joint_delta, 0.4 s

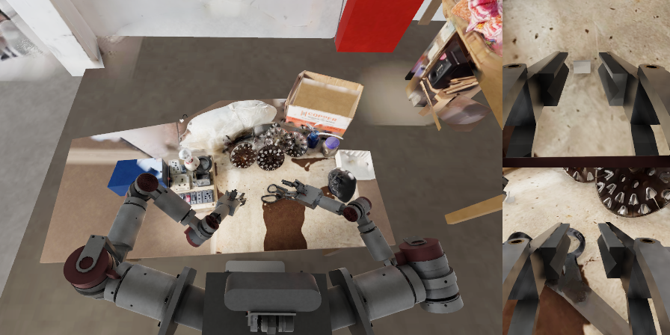R joints 107 -71 -101 -92 52 50 -31, 427 -113 59, 52 66 -54, 79 -62 0, 27. L joints 15 79 28 -110 -22 77 -116, 395 90 29, 58 -24 -78, -39 -92 -1, 29. Camera -2 38 1191, 42 0 -91, 0 -100 1

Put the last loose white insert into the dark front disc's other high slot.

R500500500500500500500501 L403522404648139386737501
